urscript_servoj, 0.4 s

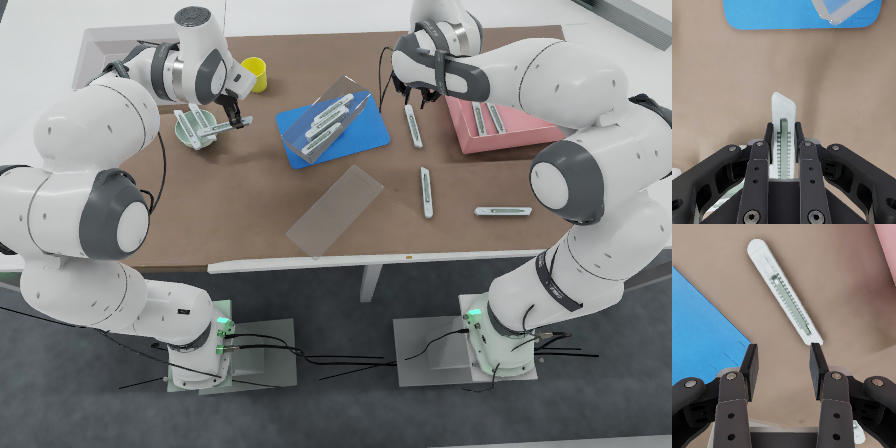R joints 7 9 12 -111 -4 117 48, 545 -204 129, -1 -4 -100, -42 -91 4, 41. L joints -12 -2 -6 -126 -1 125 60, 514 277 118, 2 -1 -100, -97 -26 -1, 22. Camera -156 20 1026, 37 0 -93, -4 -100 -2
servoj([0.1279, 0.1508, 0.2178, -1.9405, -0.0611, 2.0487, 0.8323]) # right
rq_move(135) # right
servoj([-0.2137, -0.0353, -0.1046, -2.1955, -0.0129, 2.1886, 1.0544]) # left
rq_move(190) # left

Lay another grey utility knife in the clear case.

servoj([0.0565, 0.0574, 0.1764, -2.0527, -0.0086, 2.0919, 0.5434]) # right
rq_move(136) # right
servoj([-0.2751, 0.1327, -0.1537, -1.9775, 0.0223, 2.1136, 0.8110]) # left
rq_move(255) # left
